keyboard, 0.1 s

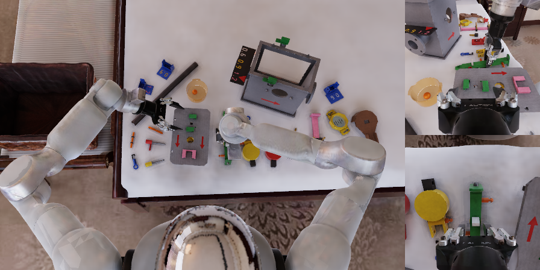R 110 1278 388, 0 99 16, -100 1 -3, 36. L -59 1192 445, 77 64 -3, -6 1 -100, 76. Camera 1278, 1 95 31, 100 -1 0

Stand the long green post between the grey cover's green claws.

R> x36
